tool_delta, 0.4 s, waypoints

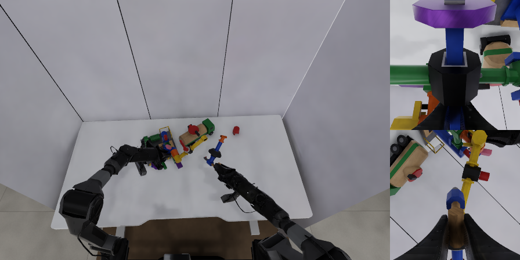R 89 818 373, -62 26 74, -65 -69 -31, 13. L -133 895 470, 65 66 36, -47 -3 88, 9. Camera 1071, 0 83 56, 100 1 0

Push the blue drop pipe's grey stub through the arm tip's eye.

R488508519490492511487 L520500478491500491491
